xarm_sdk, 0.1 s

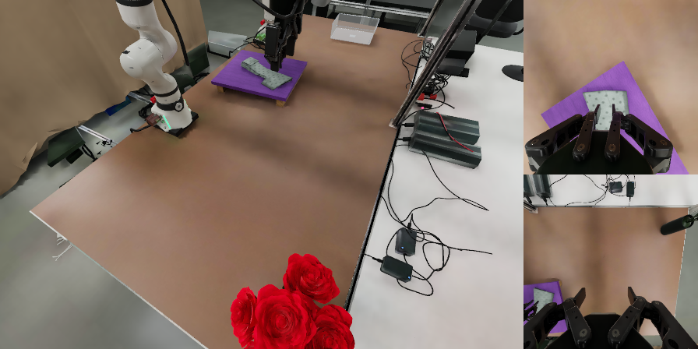R 582 -573 489, -1 -2 -100, 0 -100 2, 90. L 334 -78 186, 8 11 -99, -43 -89 -14, 30. Camera 816 -1091 779, -30 50 -81, 87 49 -2
right.set_servo_cartesian([581.8, -572.8, 489.1, 178.6, 0.6, -0.2])
right.set_gripper_position(850)
left.set_servo_cartesian([333.5, -78.2, 186.2, -172.2, -1.7, -25.7])
left.set_gripper_position(284)

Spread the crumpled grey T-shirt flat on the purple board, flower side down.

left.set_servo_cartesian([339.9, -69.1, 184.5, -173.2, -0.6, -40.7])
